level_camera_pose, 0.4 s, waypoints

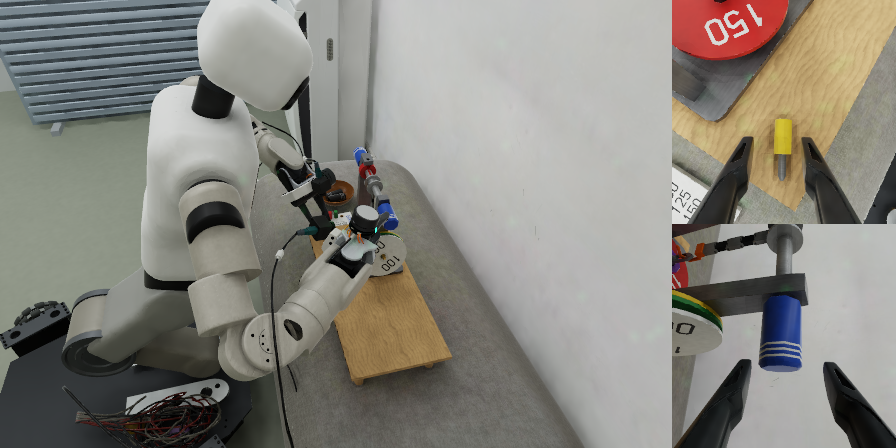R 80 559 631, 45 18 87, 28 -96 6, 44. L -31 720 823, 48 75 -45, -71 3 -70, 28. Camera 827, 0 66 75, 100 0 0
R520640408545518587528404506044 L492680456548575455429503430028

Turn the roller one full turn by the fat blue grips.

R520640408545519587528404506046 L501675457578550462446524420028
